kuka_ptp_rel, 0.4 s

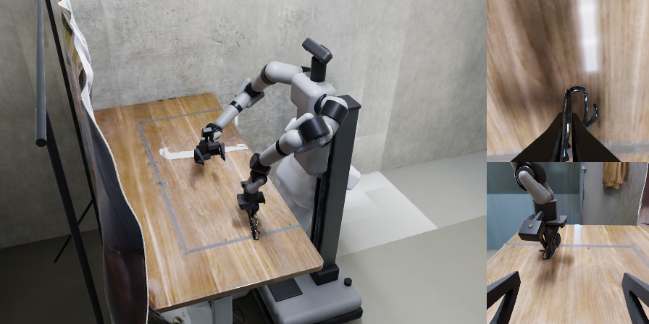R joints -14 54 -38 -96 47 -27 -67, 401 -76 149, 1 100 0, 100 -1 0, 89. L joints 45 150 52 -139 55 33 -29, 335 184 36, 0 0 -100, -99 17 0, 8. Camera 856 1487 1252, -29 -77 -56, -94 35 0

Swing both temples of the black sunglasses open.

L: PTP_REL {A1 -0.33, A2 0.47, A3 -0.63, A4 0.18, A5 0.06, A6 -0.85, A7 0.05}
L: GRIP(0.0)
